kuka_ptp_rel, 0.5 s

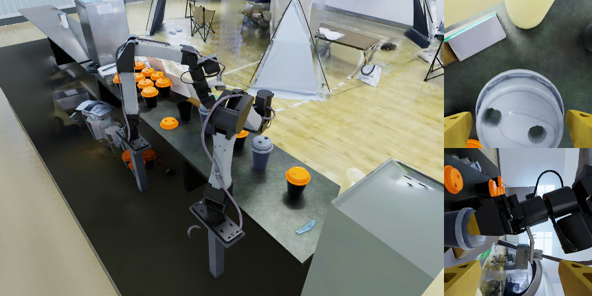R joints 21 100 52 44 -78 -92, 300 -21 228, -16 99 0, 3 1 100, 64. L joints -31 95 81 -60 -3 -9, 315 131 150, 28 -10 -96, -37 -93 -1, 81. Camera -426 -849 852, 51 60 -62, 77 -64 0

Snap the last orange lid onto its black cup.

R: PTP_REL {A1 0.00, A2 0.00, A3 0.07, A4 0.00, A5 0.00, A6 0.00}
R: GRIP(64.4)
L: PTP_REL {A1 0.35, A2 -1.51, A3 6.72, A4 -8.46, A5 -0.01, A6 -0.07}
L: GRIP(93.7)
